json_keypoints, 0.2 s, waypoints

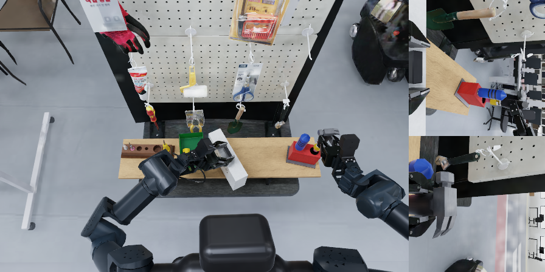R 471 -384 361, 90 3 -43, 4 -100 1, 30. L 452 -26 297, 39 -82 -42, -90 -43 0, 57. Camera 15 48 1322, 44 1 -90, -1 -100 -2
{"right": {"points": [362.4, -387.1, 412.3, 469.7, -358.7, 360.2, 471.5, -408.6, 360.9]}, "left": {"points": [405.4, 72.6, 347.1, 417.7, -42.3, 296.8, 487.0, -9.2, 296.8]}}

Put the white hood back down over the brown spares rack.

{"right": {"points": [362.5, -388.0, 401.7, 470.1, -374.7, 349.4, 470.8, -394.7, 349.7]}, "left": {"points": [403.7, 74.1, 345.2, 436.2, -31.5, 295.4, 467.0, -16.5, 295.4]}}
